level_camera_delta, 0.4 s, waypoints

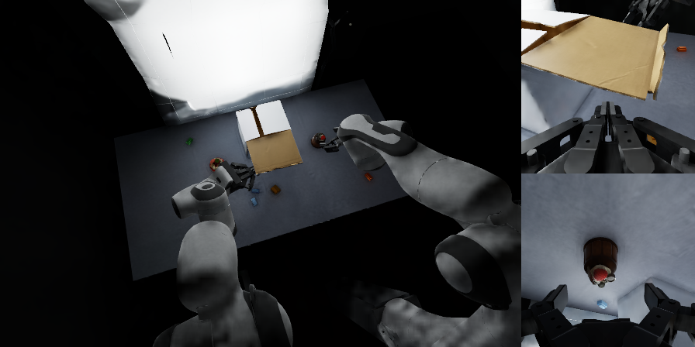R 277 905 455, -44 82 38, -66 -1 -75, 85. L -23 889 310, 70 47 54, 61 -1 -79, 1. Camera 1009, 0 95 32, 100 0 0

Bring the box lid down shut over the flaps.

R500500502501498500500 L502497493501501501499
